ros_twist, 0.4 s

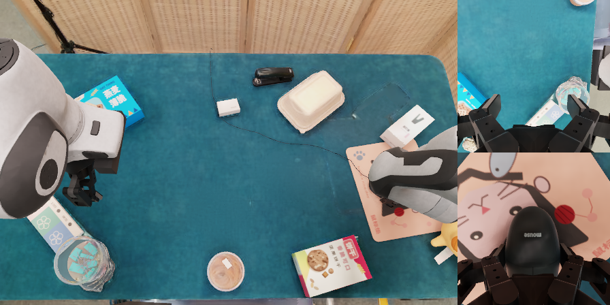R 397 -423 16, -1 1 -100, -87 49 1, 64. L 324 245 290, -3 -1 -100, -100 -1 3, 85. Camera 148 4 886, 36 1 -93, 4 -100 1

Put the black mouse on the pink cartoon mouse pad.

right_twist: {linear: {x: -0.001, y: -0.001, z: 0.000}, angular: {x: 0.00, y: 0.00, z: 0.00}}
right_gripper: {position: 0.024}
left_twist: {linear: {x: 0.000, y: 0.000, z: 0.000}, angular: {x: 0.00, y: 0.00, z: 0.00}}
left_gripper: {position: 0.085}
